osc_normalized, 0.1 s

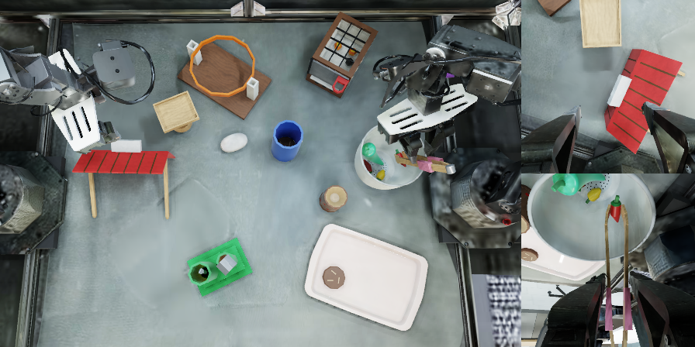R 55 -298 163, -41 -16 -90, 35 -94 1, 21. L 119 238 181, 10 -24 -97, -92 -38 0, 64. Camera -122 -7 845, 21 -2 -98, -1 -100 2

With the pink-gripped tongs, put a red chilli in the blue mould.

[0.006, 0.045, 0.098, 0.002, 0.011, -0.059, 1.00, 0.000, 0.000, 0.000, 0.000, 0.000, 0.000, -1.00]
